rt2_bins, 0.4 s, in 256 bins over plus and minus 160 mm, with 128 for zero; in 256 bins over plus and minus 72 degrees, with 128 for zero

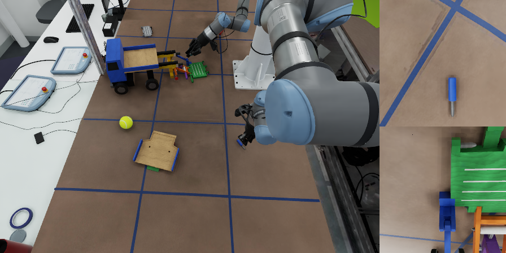R 432 -96 87, 70 16 -69, -22 97 -1, 29. L 120 554 79, 0 0 -100, -85 -52 0, 28. Camera 379 1118 998, 2 -57 -82, -100 -3 0

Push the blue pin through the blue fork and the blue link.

0 128 128 128 128 128 128 170 130 126 126 128 128 128 171
